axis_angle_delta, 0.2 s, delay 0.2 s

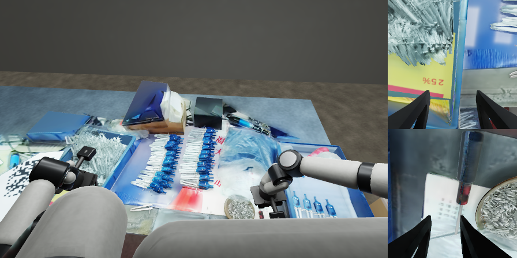R 343 -178 51, -6 -15 -99, -8 99 -15, 33. L 382 451 161, 34 6 -94, -21 -97 -13, 50. Base. Camera 63 58 763, 69 3 -73, 0 -100 -4

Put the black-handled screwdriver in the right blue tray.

right position: -2.2 0.5 -0.4; rotation: 0.93 -0.16 -0.34 18.6; gripper: 2.7
left position: 0.0 0.0 0.0; rotation: 0.49 -0.86 -0.12 0.1
base: 0.0 0.0 0.0
